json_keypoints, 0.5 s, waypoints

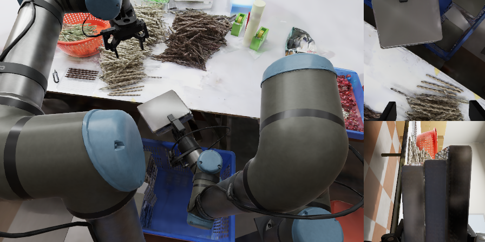R 491 5 67, 94 35 1, -1 0 100, 64. L 656 115 300, 0 0 -100, -27 96 0, 88. Camera 11 48 844, 52 -10 -85, -18 -98 0
{"right": {"points": [378.5, -36.9, 66.1, 491.2, 5.0, 25.0, 490.6, 5.2, 108.9]}, "left": {"points": [656.7, 115.2, 419.6, 641.9, 167.1, 299.7, 670.5, 63.4, 299.6]}}

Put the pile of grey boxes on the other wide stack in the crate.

{"right": {"points": [334.1, -12.7, 69.7, 437.4, 49.0, 48.8, 437.0, 48.6, 93.6]}, "left": {"points": [656.7, 115.0, 419.7, 641.9, 167.1, 299.8, 670.5, 63.4, 299.5]}}
